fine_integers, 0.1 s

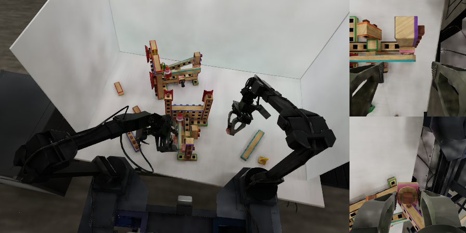R 209 -185 207, -54 28 -80, -84 -4 55, 30. L 140 44 207, 3 -47 -88, -100 -5 -1, 67. Camera -197 31 996, 50 3 -87, 7 -100 1
20899,-18472,20724,19330,-20216,-8854,3043,13955,4409,20667,20009,-19114,5054,6748

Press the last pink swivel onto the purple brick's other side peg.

21087,-17990,20522,18757,-20558,-9223,0,13472,3956,19388,20183,-18844,4788,6780
